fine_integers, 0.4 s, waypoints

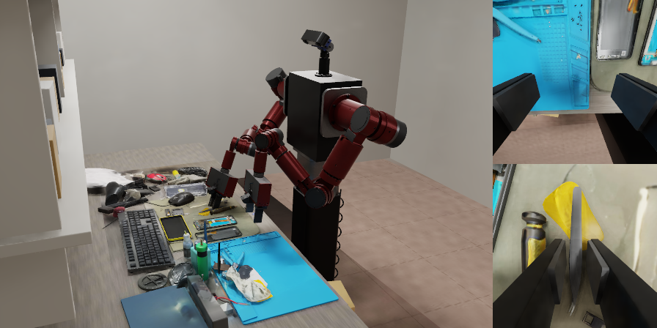R 464 -46 26, 37 11 -92, 28 -96 0, 20. L 402 264 117, 12 0 -99, -2 -100 0, 78. Camera 941 1678 861, -32 -88 -34, -94 34 0
46406,-4569,2581,-29973,-4199,-5972,1969,40184,26425,11713,31343,-303,1845,7780

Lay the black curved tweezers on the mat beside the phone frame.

46445,-4583,2227,-29976,-4222,-5962,1900,40201,26412,11709,31341,-295,1844,7797
